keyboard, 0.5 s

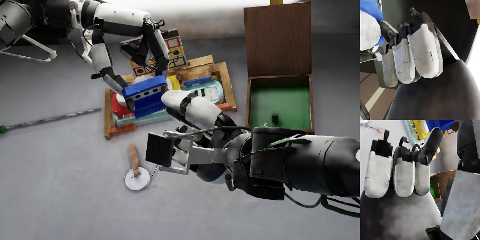R -129 509 431, -29 -26 92, 13 -96 -23, 24, tips 39 100 69, 42 49 74, 22 76 5, 36 77 -8, 48 76 -26. L -179 510 487, 28 19 -94, 95 6 30, 42, tips 37 -100 66, 37 -31 69, 23 -70 6, 37 -68 -8, 51 -65 -21. Camera 719, -18 77 61, 98 22 0

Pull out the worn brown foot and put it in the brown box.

R> a4 r4 w13 z7 L> x42
